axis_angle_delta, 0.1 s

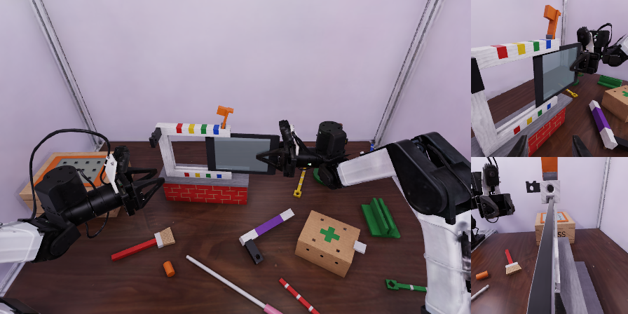R 414 -75 193, 6 100 -1, 100 -6 0, 4. L 299 183 222, 61 -79 -2, -79 -61 0, 38. Camera -158 -20 663, 77 2 -64, 2 -100 -1

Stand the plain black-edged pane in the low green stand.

right position: 0.0 -0.1 0.4; rotation: 0.34 -0.72 -0.60 0.9; gripper: 0.0
left position: 0.0 0.0 0.0; rotation: -0.43 -0.89 -0.16 0.1; gripper: 3.9
